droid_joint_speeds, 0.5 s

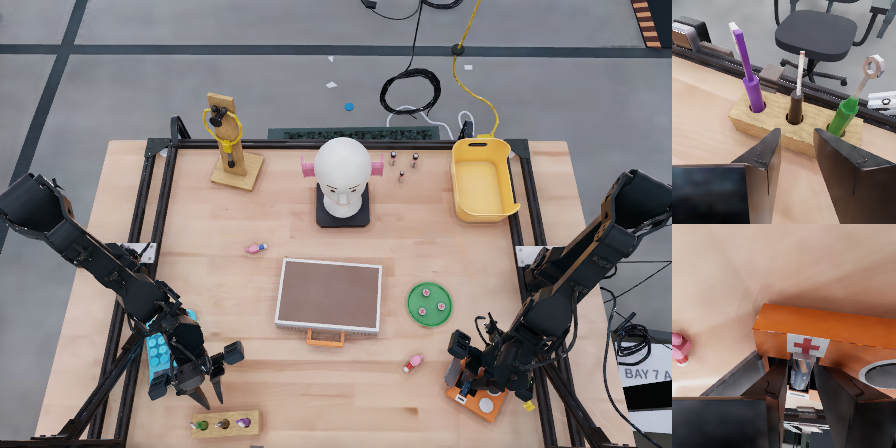R joints 54 80 23 -3 6 171, -218 -281 23, -35 38 -86, -50 -85 -17, 20. L joints -39 83 24 19 20 16, -261 234 78, -73 -34 -60, -42 91 -1, 23. Camera -308 -17 1031, 40 2 -91, 1 -100 -1

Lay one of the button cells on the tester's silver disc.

[-0.19, -0.35, 0.33, -0.66, -0.10, -0.17, 1.00, 0.00, 0.00, 0.00, 0.00, 0.00, 0.00, 0.71]
